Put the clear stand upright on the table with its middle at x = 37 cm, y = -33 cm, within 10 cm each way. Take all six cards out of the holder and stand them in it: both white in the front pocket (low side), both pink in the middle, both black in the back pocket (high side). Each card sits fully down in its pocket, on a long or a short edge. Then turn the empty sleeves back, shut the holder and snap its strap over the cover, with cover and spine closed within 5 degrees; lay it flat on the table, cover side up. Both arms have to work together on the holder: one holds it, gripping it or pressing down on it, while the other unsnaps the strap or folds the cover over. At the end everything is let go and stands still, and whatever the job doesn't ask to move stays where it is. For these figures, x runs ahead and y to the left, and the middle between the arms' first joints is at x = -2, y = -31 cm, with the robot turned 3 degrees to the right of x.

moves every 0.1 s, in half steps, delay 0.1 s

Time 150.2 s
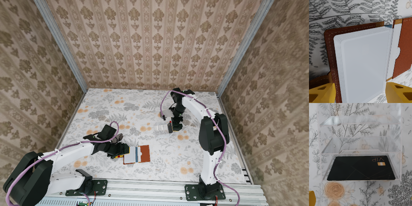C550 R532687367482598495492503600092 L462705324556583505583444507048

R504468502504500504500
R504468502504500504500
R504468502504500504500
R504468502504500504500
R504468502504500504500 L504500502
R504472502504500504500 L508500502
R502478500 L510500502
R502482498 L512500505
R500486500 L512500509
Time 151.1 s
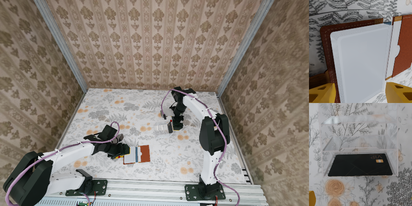C550 R533685367481598495493503600092 L463705323556583504583444507048

R500486500 L515500511
R500486500 L513500513
R500486502 L511500516
R500486502 L509500518
R500486502 L509500518
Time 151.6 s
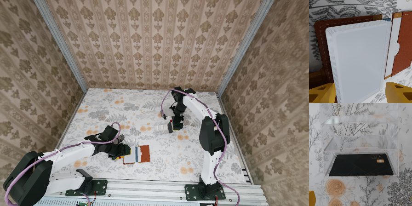C550 R533685367481598495492503600092 L464705323555583504583445507048

R500486502 L507498514
R500486502 L507496514
R500486502 L507496512
R498490500 L507496512
R498496500 L507496512
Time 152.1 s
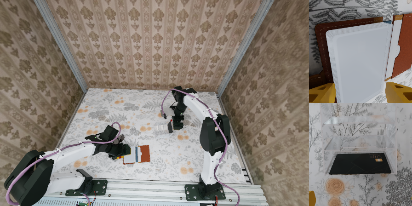C550 R533684367480598497492502600092 L464705323555583504583445507048

L507496512
L507496512
L507496512
L504496510
L504494508
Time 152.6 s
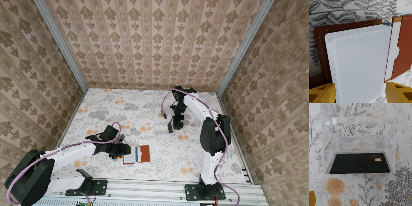C550 R533683368480598497492501600092 L464705324555583504583445507048

L504494508
L504494508
L504494508
L504494508
L504494508
L504494508
L504494506
L502496504
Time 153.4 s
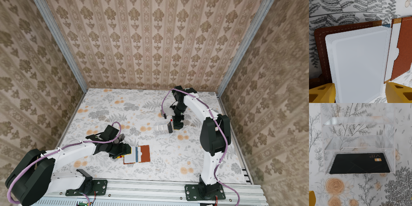C550 R533683368480598497492501600092 L464705324555583505583445507048

L502496502
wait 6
R485492483498498510500 L504492502502500496500
R468482465499496520500 L508488502
R454474448497494530500 L510480502502500492500
R445472438498494534500 L514470501503500488500
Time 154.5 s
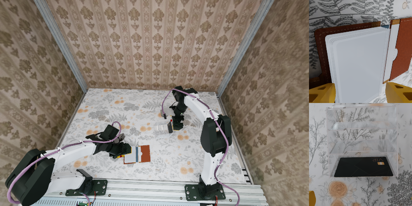C550 R531682365475597496492502600092 L465705324555583505583444507048

R431480439500494542500 L514462499503500476500
R425492437498496546500 L516452497502502466500
R421498435496500550500 L522450497502502454500
R417498440498502552500 L524456493502504448500
R434494465500502540500 L519474483498506460500
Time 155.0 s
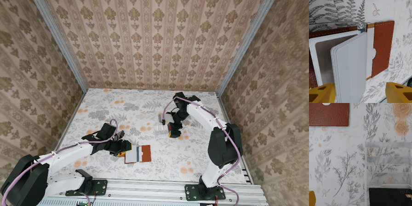C550 R522679351453588491488503599092 L468698327566574510574433505048

R432492467502502542500 L525476481496506466500
R430492463500504546500 L531470485497506470500
R444498464500502536500 L523476485497504476500
R440494463500502540500 L525482485497504482500
R434494467502502544500 L529488481497504486500
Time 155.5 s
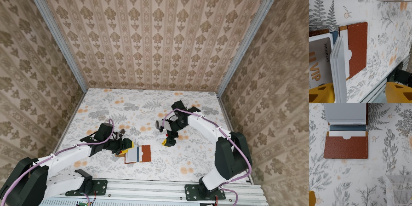C550 R512679341435576490488503599092 L472693328577562510562422505048

R447500470500502536500 L523494481496504490500
R449504474499502532500 L511498483496502492500
R453508486503502528500 L501504488
R457516478501502526500 L499506488
R465508486503502520500 L497508486
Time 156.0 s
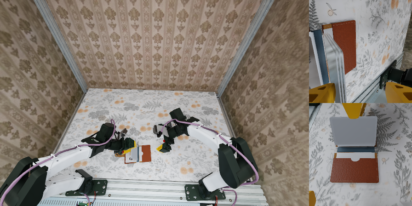C550 R505682333424564489489504599092 L476691327580559510559419505048

R468502493505502520500 L497508486
R470500495507502518500 L497508484
R474506491505500518500 L497508484
R475508489503500516500 L497508484
R478506491503500514500 L497508484
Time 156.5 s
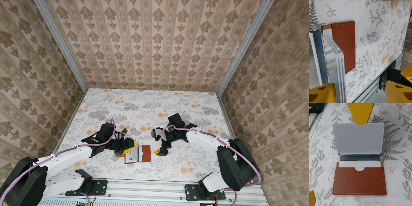C550 R501685331419558490489503599092 L476690328580559510559419505048

R478504491503500514500 L497508484
R479506489503500514500 L497508486
R482504491503500512500 L499504488
R484500493504500510500 L502498494
R486496497504500510500 L502496496
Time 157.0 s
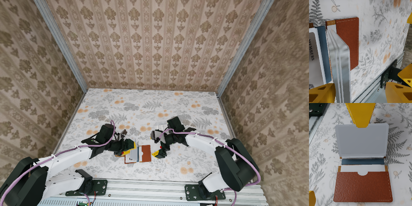C550 R499687329417555490490503599092 L475692326580559509559419506048

R490496496504498508500 L502496496
R492498496502498506500 L502496496
R492498496502498506500 L502498496
R492498496502498506500 L502498496
R492498496502498506500 L500498496
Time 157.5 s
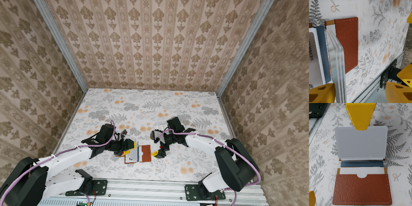C550 R499686329416554490490502599092 L475692326580559509559419505048

R494498496502498506500 L500498496
R494498496502498506500 L500498496
R494500496 L500500496
R496502496 L500500496
R496502496
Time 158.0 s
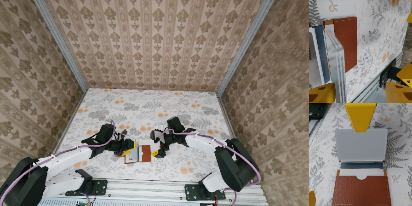C550 R499686329416553490489502599092 L475692326581559509558419505048

R496502496
R496502496 L506500498500504500500
R496502496 L512500499
R496502496 L512500501
R498502496 L514500505500504500500
L516502509
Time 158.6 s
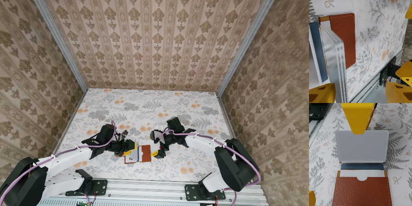C550 R498686329415552490489501599092 L476691325581558507558419503048

L516500509498504502500
L513496511
L511492516
L509492514
L507494514
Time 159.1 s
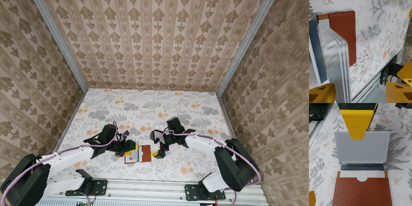C550 R498686329415552490489501599092 L478692325581559505559419504048

L507492514
L507492514
L507492514
L507494512
L507494512
L504494510
L504496508
L504496508
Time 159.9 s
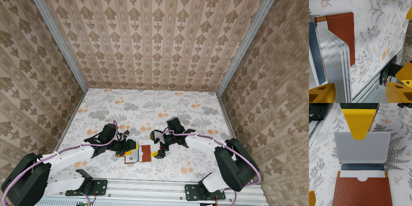C550 R498686329415552490489501599092 L478692325581559505558419504048

L504496508
L504498508
L504498508
L504496508
L504496508
L504496508
L504496506
L504496508
L504496508
L504496508
L504496508
L504496506
L502498504
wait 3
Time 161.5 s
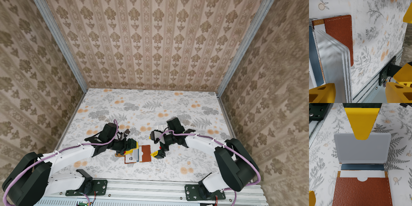C550 R498686329415552490489501599092 L479691326581558505558419503048

L478494499
L454488498
L448486496504504502500
L454486490510510504500
L467492483518524509500
L471500483527532515500
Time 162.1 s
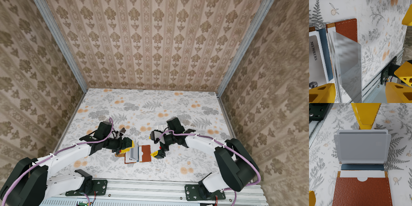C550 R498686329415552490489501599092 L472690327580559506560420499048

L473504485533536519500
L471512483535538520500
R502530500500504506500 L471520485533536523500
R504558500499506512500 L471526489533532523500
R504566502499506514500 L474526493527524521500
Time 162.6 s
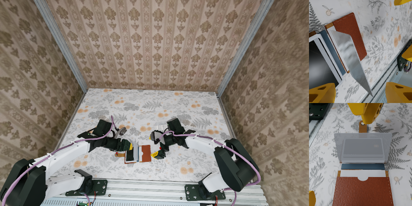C550 R499690327414551490490502599092 L470689326577564502561427469048

R497558514501506514500 L474526495529526523495
R491546522507506516500 L476524495531528527495
R489540525507504514500 L478524497535532528495
R489540523506504510500 L478526495537534528500
R491524522506504508500 L478528493533536529500
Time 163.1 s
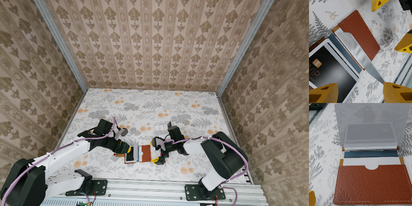C550 R498701325412546490490503599092 L468690326572570503560440447043

R495512518506504506500 L478528493531536531500
R499504516 L478526493527536531500
R501508514 L480526491523536531500
R502510510 L478528491521536531500
R502512508 L477530489520536533500
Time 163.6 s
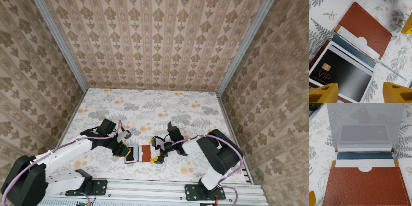C550 R497701327410544492491499600092 L467693326563578502550461423042

R502512508 L477530489520536533500
R502514508 L477528489520536533500
R504514508 L477528489518536533500
R504514508 L477528489518536533500
R504514508 L477528489518536533500
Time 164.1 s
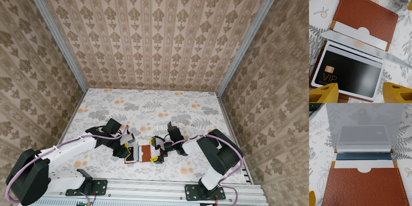C550 R497701327410544493491499600092 L467695325553585499536477410042

R504514508 L475528489520536533500
R504514508 L476526491520536533500
R504514506 L476524491520536533500
R504514506 L476524495518534533500
R504514506 L474522495518532533500
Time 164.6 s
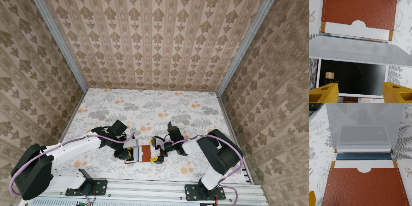C550 R497701327410544493491499600092 L468698325541591500514494401042

R504514508 L474520497511522528500
R504514508 L474520497507512522500
R504514508 L476518499503504518500
R504514506 L480518499501502516500
R502514506 L482518499501502514500
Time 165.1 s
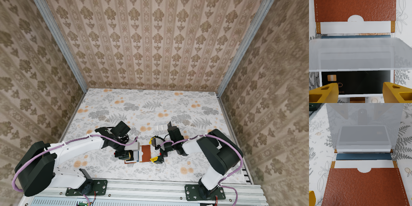C550 R497701327410544493491499600092 L468700325535594502506500400042

R502512506 L484516501501502514500
R502512506 L486514501501500512500
R502512506 L488514503501500512500
R502510506 L488514505502500510500
R502510506 L490512506502500510500
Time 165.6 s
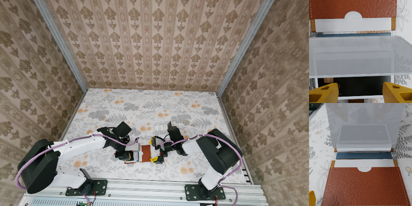C550 R497701327410544492491499600092 L468702325533595500505498400042

R502510506 L492512508502500508500
R502510506 L492512508502500508500
R502510506 L494512508504500508500
R502510506 L494512508504500508500
R502508506 L492510506504500508500
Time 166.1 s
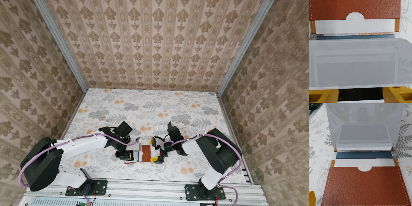C550 R497702327411544492491500600092 L469703325533595500505498400042

R502504506 L490508506502500508500
R502500506 L488506505502500508500
L488506505502500508500
L486508503502500510500
L486508503502500510500
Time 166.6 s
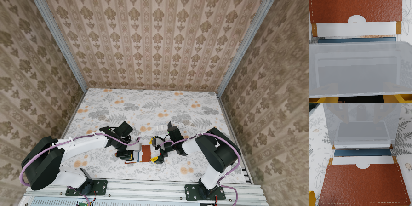C550 R498703328411544493492500600092 L469703326533595500504499400042

L486508503502498510500
L486508503502500508500
L486508503502500508500
L486508503502500508500
L486508503502500508500
L486508503502500508500
L488508501502498508500
L488506501500498508500
L490506498
L492504496
L494504496
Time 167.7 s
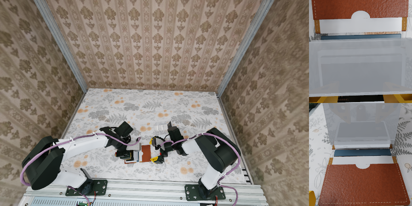C550 R498703328410544493492500600092 L468704327530595502505501400042

L494502496
L494502496
L494502494
L494502494
L494502494
L494502494
L494502494
L496502494
L496502496
L498502496
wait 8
R498506502500498500500 L498508498
R496512504500496500500 L498514498
R496512504 L498514498
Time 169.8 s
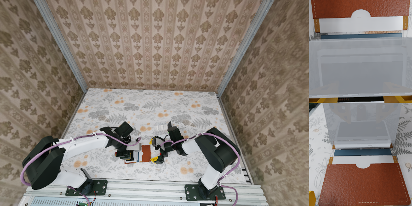C550 R498704328411544492492501600092 L468704327530596502504501400042

R498504504 L498516498
L496520496
R498496502506498502500 L496522496
R498496502506498502500 L496524496
R498496502506498502500 L500524498
